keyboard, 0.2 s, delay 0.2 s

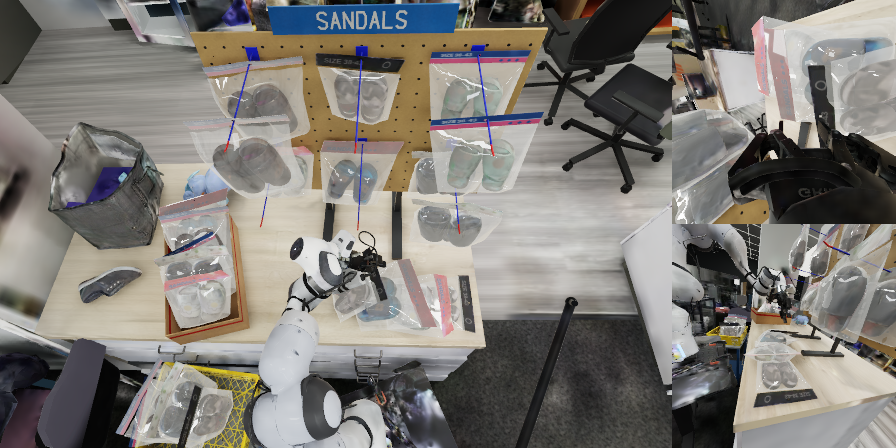R 58 1254 540, 70 71 12, -71 70 2, 62. Camera 1447, -6 87 49, 100 6 0

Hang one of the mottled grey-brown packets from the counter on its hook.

> a12 f1 w16 k1 q1
